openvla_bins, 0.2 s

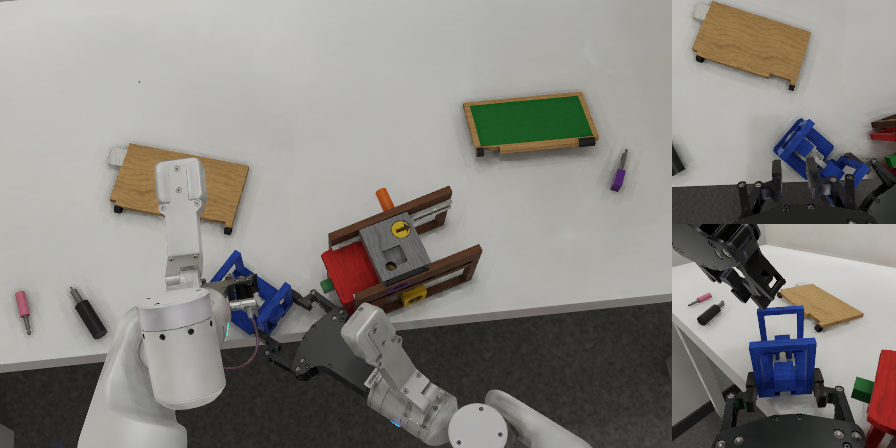R -59 108 1068, -80 -46 38, 58 -74 33, 51. L -128 67 1013, -2 -13 99, 99 -17 0, 23. Camera 1060, 0 -39 -92

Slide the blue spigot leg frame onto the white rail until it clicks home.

128 128 128 128 128 128 36 127 129 132 126 137 155 79
